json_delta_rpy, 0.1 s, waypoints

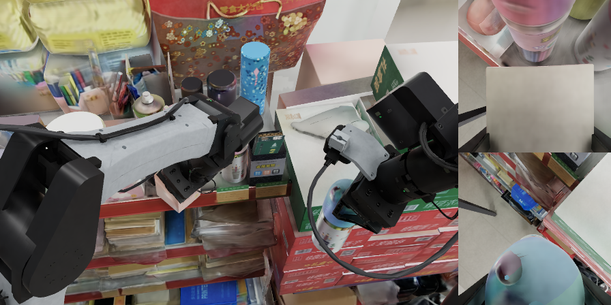R 187 -171 195, 30 29 -91, 69 -72 0, 59. L 332 89 89, 36 35 -86, 65 -76 -4, 60. Camera -62 48 670, 61 -8 -79, -13 -99 0

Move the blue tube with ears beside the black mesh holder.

{"right": {"position": {"x": -0.9, "y": 0.6, "z": -0.2}, "rotation": {"roll": 0.2, "pitch": 0.2, "yaw": 0.7}, "grip": 0.49}, "left": {"position": {"x": 14.3, "y": -4.1, "z": -0.5}, "rotation": {"roll": -1.1, "pitch": -1.2, "yaw": -0.8}, "grip": 0.51}}
